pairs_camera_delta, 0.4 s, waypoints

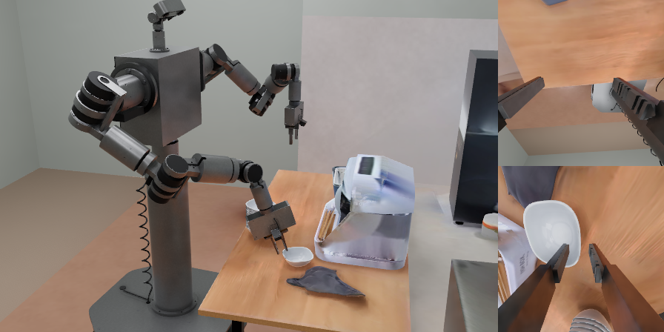R 107 275 1766, 32 87 37, -93 36 -4, 24. L 191 -116 2280, 0 94 33, -35 31 -89, 78. Camera 922, 0 -94 -34

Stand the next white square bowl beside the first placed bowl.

R: position x=-46 y=-100 z=+83 rotation rx=+2.4 ry=-20.7 rz=-7.5 grip=+1
